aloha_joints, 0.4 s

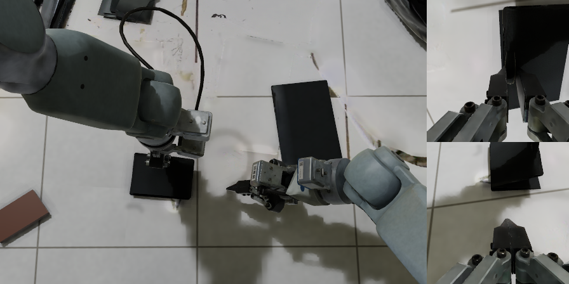R joints -50 61 -19 69 -1 5 -46, 337 0 45, 4 75 -66, 100 -5 0, 0. L joints -19 -78 123 -78 -69 24 11, 389 128 51, 0 0 -100, -100 5 0, 9. Camera 102 18 1187, 27 2 -96, 6 -100 0
[-0.332, -1.361, 2.139, -1.365, -1.200, 0.412, 0.197, 0.09, -0.868, 1.068, -0.323, 1.199, -0.013, 0.088, -0.810, 0.00]

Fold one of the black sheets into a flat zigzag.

[-0.276, -1.361, 2.109, -1.290, -1.173, 0.406, 0.219, 0.00, -0.879, 1.039, -0.311, 1.236, 0.004, 0.088, -0.822, 0.00]
